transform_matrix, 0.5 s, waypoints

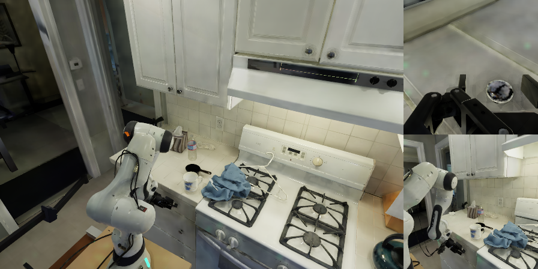R 426 91 -133, 40 -67 -62, 7 70 -71, 66. Camera -342 -504 980, 76 39 -52, 46 -89 0
matrix: -0.915 0.075 0.397 0.426 -0.236 0.699 -0.675 0.091 -0.328 -0.711 -0.622 -0.133; gripper: 0.066

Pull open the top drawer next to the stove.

matrix: -0.914 0.075 0.399 0.430 -0.230 0.713 -0.662 0.090 -0.334 -0.697 -0.635 -0.138; gripper: 0.026
